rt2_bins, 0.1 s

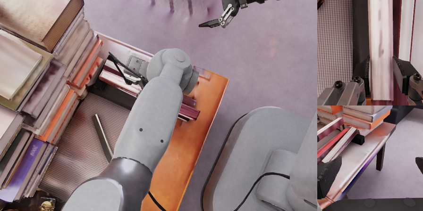R 416 -278 190, 76 52 -40, 57 -82 1, 100. L 450 -3 99, 25 0 -97, 10 -99 2, 27. Camera 289 194 965, 11 -20 -97, -88 -48 0

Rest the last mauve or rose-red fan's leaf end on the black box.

0 128 128 128 128 128 128 0 129 117 127 128 127 130 255
